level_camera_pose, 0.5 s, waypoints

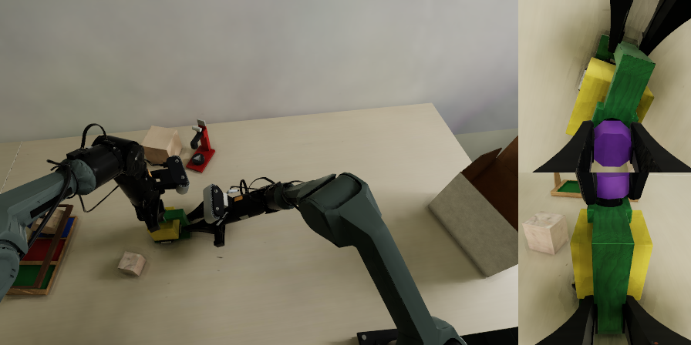R -175 687 321, -93 34 -13, -14 0 99, 22. L -234 613 313, 0 100 2, 40 2 -92, 27. Camera 723, 0 82 57, 100 0 0
R456672330407534487486500599022 L441653328500600502540502408027

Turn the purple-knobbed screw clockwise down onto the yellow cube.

R456672331407535487485499599045 L441653328500600502539502408058
